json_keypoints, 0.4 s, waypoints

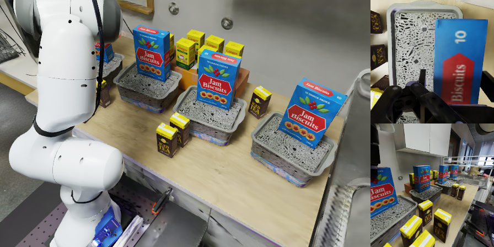R 539 481 272, -4 14 -99, 98 18 -1, 73. Camera -161 -398 790, 59 34 -73, 52 -85 2
{"arm": {"points": [543.8, 463.6, 390.4, 493.4, 472.4, 272.3, 585.1, 489.0, 271.2]}}

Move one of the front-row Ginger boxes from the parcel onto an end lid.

{"arm": {"points": [546.0, 457.7, 426.2, 495.7, 464.8, 307.8, 587.4, 482.8, 306.9]}}
